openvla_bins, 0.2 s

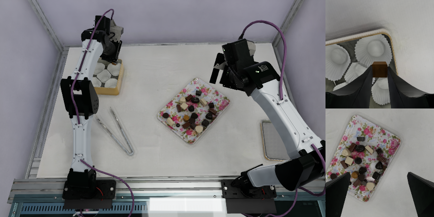R 232 -100 841, 11 -24 96, 97 25 -5, 87. L -227 -223 1100, 14 -1 99, 96 25 -13, 21. Camera 948, -2 -49 -87

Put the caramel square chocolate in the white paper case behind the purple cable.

128 128 128 128 128 128 255 126 128 132 127 128 128 46
